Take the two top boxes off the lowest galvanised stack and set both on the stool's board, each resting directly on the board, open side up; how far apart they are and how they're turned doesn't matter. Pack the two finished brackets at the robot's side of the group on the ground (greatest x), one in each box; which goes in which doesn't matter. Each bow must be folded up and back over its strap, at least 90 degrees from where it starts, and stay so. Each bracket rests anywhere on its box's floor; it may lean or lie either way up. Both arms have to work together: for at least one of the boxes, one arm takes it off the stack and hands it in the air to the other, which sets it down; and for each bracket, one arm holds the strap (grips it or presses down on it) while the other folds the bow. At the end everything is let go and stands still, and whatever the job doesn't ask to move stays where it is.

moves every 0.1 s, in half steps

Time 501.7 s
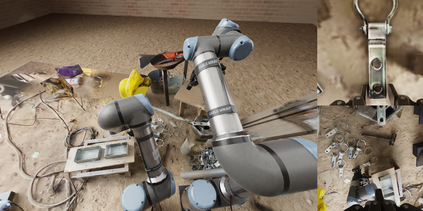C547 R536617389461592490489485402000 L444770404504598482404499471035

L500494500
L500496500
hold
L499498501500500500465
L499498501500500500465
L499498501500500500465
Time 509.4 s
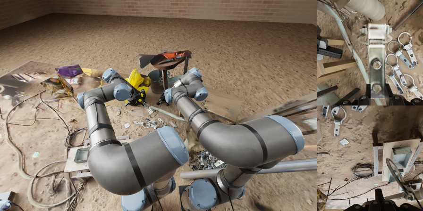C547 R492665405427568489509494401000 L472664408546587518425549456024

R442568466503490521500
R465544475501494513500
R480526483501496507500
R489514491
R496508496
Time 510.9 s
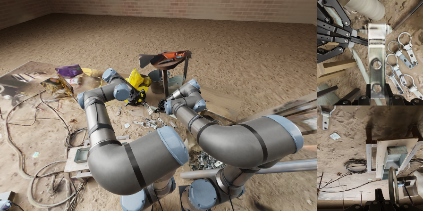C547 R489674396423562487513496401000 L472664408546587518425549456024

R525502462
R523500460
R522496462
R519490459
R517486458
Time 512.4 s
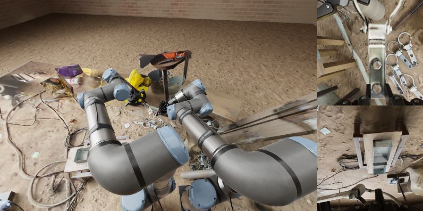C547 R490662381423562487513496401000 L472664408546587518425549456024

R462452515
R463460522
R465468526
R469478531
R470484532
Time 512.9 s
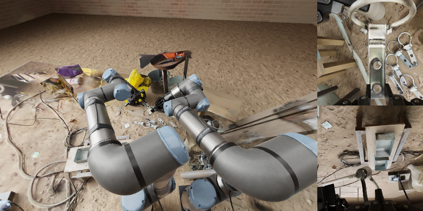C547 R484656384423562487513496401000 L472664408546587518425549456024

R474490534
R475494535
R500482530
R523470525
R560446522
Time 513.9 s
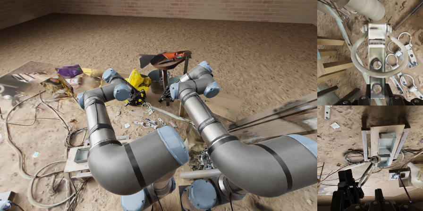C547 R498642392423562487513496401000 L472664408546587518425549456024

R573438510
R546462507
R525478504
R513490502
R504494502
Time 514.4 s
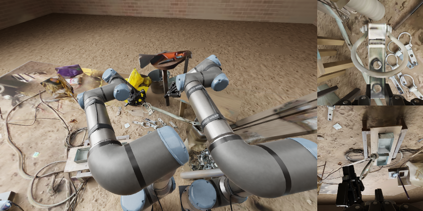C547 R505636393423562487513496401000 L472664408546587518425549456024

R503498500
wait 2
L480516496496494501490
L423556483487474504490
L345614456473446508490
L266676412456414510490
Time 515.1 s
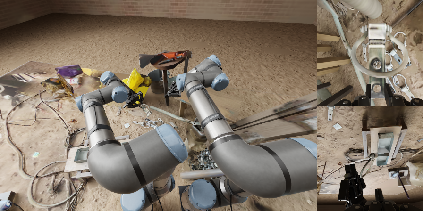C547 R506636393423562487513496401000 L463670406543588518429546446024

L295654418463424509490
L348616432471442507490
L326640395464428508490
L296674344453406507490
L324652360460418506490
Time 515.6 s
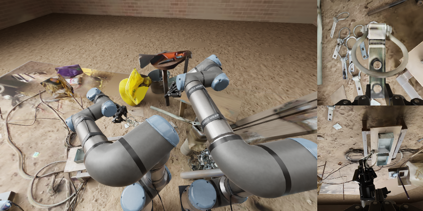C547 R506635393423562487513496401000 L434693392532593515456529415024

L370616388469438504490
L371626355464428505490
L371638326459418505490
L395616350466430504490
L406614340466428504490
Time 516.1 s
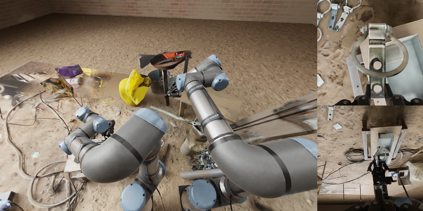C547 R506635393423562487513496401000 L413713369525596508492510401024

L434590369473442503490
L456562405480458502490
L474540438487474501490
L486522467493486501490
L492510483496492501490
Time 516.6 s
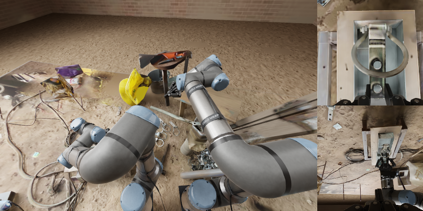C547 R506635393423562487513496401000 L407722356523597503513500401024

L498506491
L499502496
hold
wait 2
L499512499
L499522499500500503490
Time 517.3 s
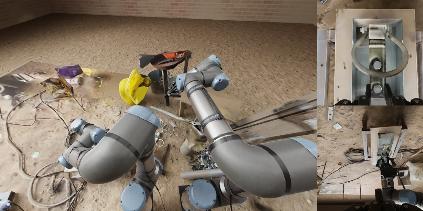C547 R506635393423562487513496401000 L406723355523597503514499401024

L499532499
L499540499
L499542499500502503490
L500544500498502504490
L500546500
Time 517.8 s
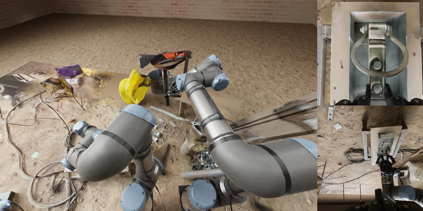C547 R506635393423562487513496401000 L406728355522598503514499401024

L500546500500502506490
L500542500
L500540500
L500532500
L500526500
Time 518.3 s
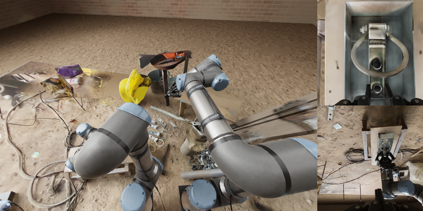C547 R506635393423562487513496401000 L406734355519598502514500401024

L500516500499500501514
L500510500499500501512
L501506499499500501512
L501504499500500500512
L501480499500500500512
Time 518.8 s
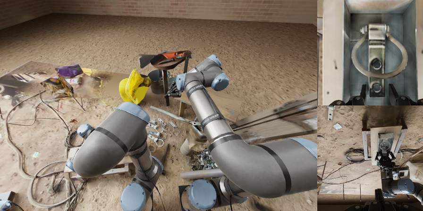C547 R506635393423562487513496401000 L406736355519598502514499401036

L500456500
L501414501
L501380504
L520368525500512500500
L540364545500522497500
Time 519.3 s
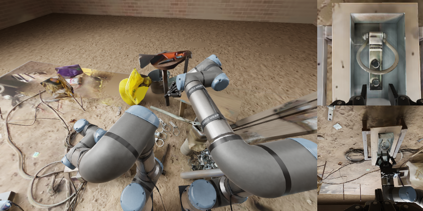C547 R506635393423562487513496401000 L407724356519598502513499401035

L551384557499528496500
L556406563499532496500
L544436549499524496500
L531460534500516497500
L517478519500510497500
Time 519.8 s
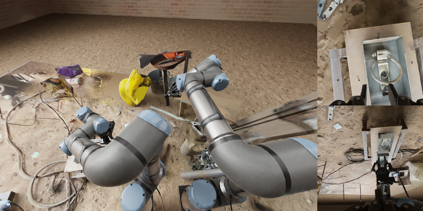C547 R506635393423562487513496401000 L413711363521598498500498400035

L509488510
L504494504
L503496503
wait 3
L505508514500504500500
L523534552500516497500
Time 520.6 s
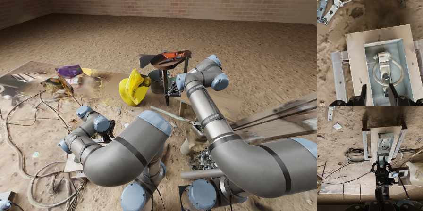C547 R506635393423562487513496401000 L414710365522598498498498400035

L556574605500532494500
L604624659500548492500
L595612640499544493500
L644650664499554490500
L616618621499540493500
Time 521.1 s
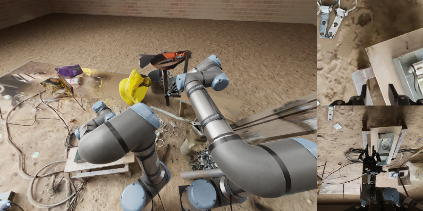C547 R506635393423562487513496401000 L427725384524597493477499403035

L668658634498552491500
L635624600499540493500
L685662605498548491500
L644626575497538494500
L682652571497544494500
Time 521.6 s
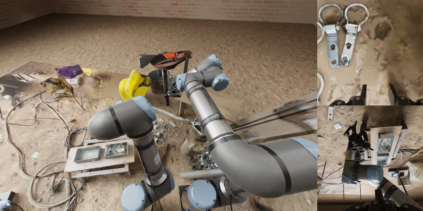C547 R506635393423562487513496401000 L450746400526596486455499411035

L689658556497544494500
L654626540497534494500
L627606526499528496500
L583568512497518497500
L549542507499510499500
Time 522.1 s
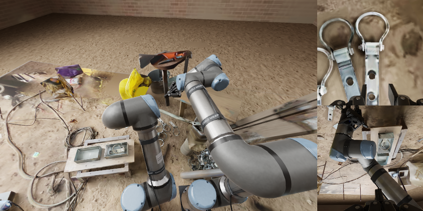C547 R506635393423562487513496401000 L471763406525595481441500420035

L527522503
L513512502
L506506500
L503504500
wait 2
L501504499
L503504497
L502506496
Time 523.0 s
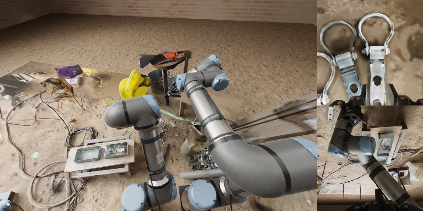C547 R506635393423562487513496401000 L474765407525595480439500421035

L503506495
L505506493
L505506493
L505506493499500499500
L505506493
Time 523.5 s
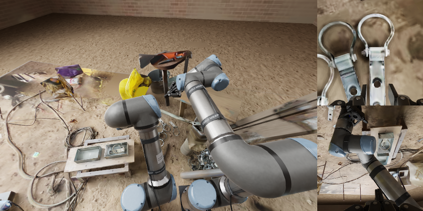C547 R506635393423562487513496401000 L474766406525595480439500421035

L505506493
L505506493
L505508493499498499500
L505508493
L505508493
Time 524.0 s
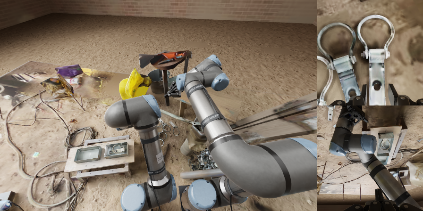C547 R506635393423562487513496401000 L475767405526594480440500420035

L503506495
L502506496
L500506497
L500508497
L500508497
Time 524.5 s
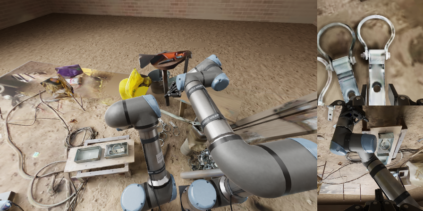C547 R506635393423562487513496401000 L475768405526594480440500420035

L500508497
L500508497
L499510499
L499508499
L499508499
